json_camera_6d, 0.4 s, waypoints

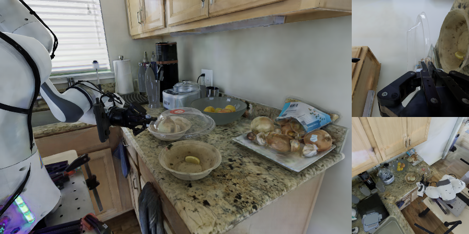R -80 14 650, 93 9 -36, 4 94 35, 9. Camera 402, -4 -93 -36
{"arm": {"position": [-0.080, 0.014, 0.650], "rotation": [-0.366, 0.337, -0.868, 0.039, 0.937, 0.347], "gripper": 0.009}}

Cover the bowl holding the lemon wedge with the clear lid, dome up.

{"arm": {"position": [-0.048, 0.070, 0.636], "rotation": [-0.445, 0.339, -0.828, -0.011, 0.923, 0.384], "gripper": 0.000}}
